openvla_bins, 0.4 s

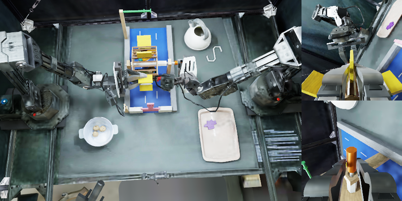R 117 -149 937, -29 -56 78, 2 81 59, 16. L -24 -87 887, 100 -3 0, 2 68 73, 6. Camera 970, -1 -32 -95

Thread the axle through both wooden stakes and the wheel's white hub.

122 128 128 128 128 127 50 128 128 128 128 128 128 0
